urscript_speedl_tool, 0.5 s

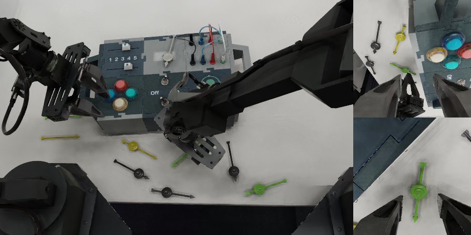R -28 669 252, -1 99 12, 74 9 -67, 39. L -198 560 309, 41 91 -7, 17 0 99, 39. Camera 706, -8 90 44, 100 8 0

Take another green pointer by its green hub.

speedl(in_tool([-0.002, 0.007, 0.032, 0.00, 0.00, 0.00]), a=5) # right
rq_move(105) # right
speedl(in_tool([0.000, 0.000, 0.000, 0.00, 0.00, 0.00]), a=5) # left
rq_move(105) # left
